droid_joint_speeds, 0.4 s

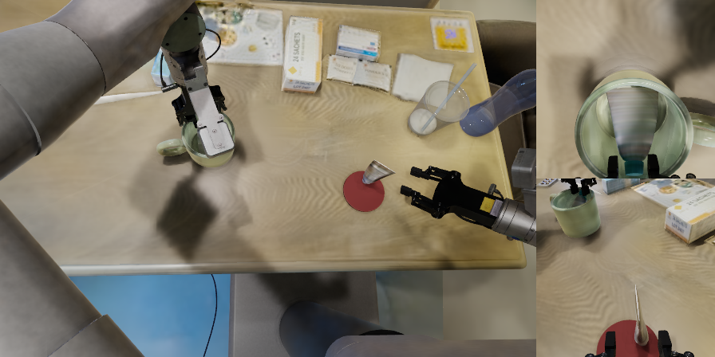R joints -31 35 -3 -121 19 18 37, 308 -111 120, 50 76 -42, 80 -59 -11, 37. L joints -97 44 122 -75 0 -38 -62, 448 271 91, -9 -5 -99, -37 93 -2, 26. Camera 154 204 707, 27 -8 -96, -3 -100 8

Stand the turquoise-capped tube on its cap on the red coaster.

[0.00, 0.00, 0.00, 0.00, 0.00, 0.00, 0.00, 0.45, -0.05, -0.06, 0.16, 0.03, -0.02, 0.00, 0.13, 0.61]
